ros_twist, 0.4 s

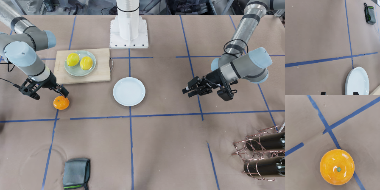R 486 -365 91, 0 0 -100, -51 -86 0, 87. L 551 267 169, 8 -67 -73, -9 -74 67, 46. Camera 853 4 825, -42 7 -91, 6 100 5

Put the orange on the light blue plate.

right_twist: {linear: {x: 0.002, y: -0.003, z: -0.013}, angular: {x: 0.00, y: 0.00, z: 0.00}}
right_gripper: {position: 0.087}
left_twist: {linear: {x: 0.000, y: 0.000, z: 0.000}, angular: {x: 0.00, y: 0.00, z: 0.00}}
left_gripper: {position: 0.046}
